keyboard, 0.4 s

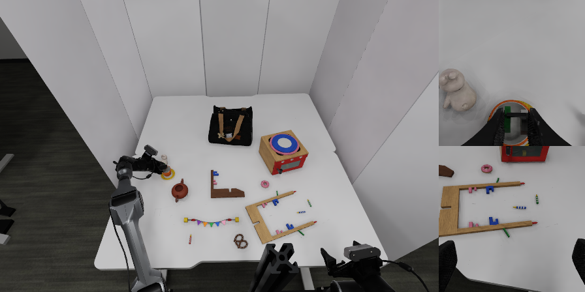R 362 725 230, -12 55 83, 98 -5 18, 101. L -305 875 688, 51 69 51, 74 -6 -67, 19. Camera 961, -1 73 68, 100 2 0

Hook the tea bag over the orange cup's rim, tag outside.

L> a12 f22 w5 q3 l3 x12
